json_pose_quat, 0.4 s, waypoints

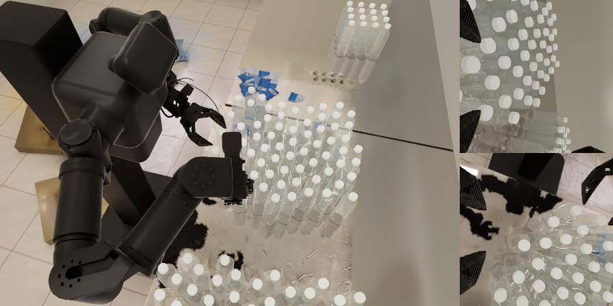R 331 -130 327, -11 36 -93, 96 27 0, 57. L 232 104 241, 89 -27 -36, -29 -96 -1, 86. Camera 431 -526 1148, -14 53 -84, 97 26 0
{"right": {"position": [0.331, -0.130, 0.327], "rotation": [0.153, -0.591, -0.784, -0.114], "gripper": 0.057}, "left": {"position": [0.232, 0.104, 0.241], "rotation": [0.082, 0.814, -0.123, 0.562], "gripper": 0.086}}

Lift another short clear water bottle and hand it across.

{"right": {"gripper": 0.058}, "left": {"position": [0.252, 0.001, 0.243], "rotation": [0.203, 0.767, -0.291, 0.534]}}
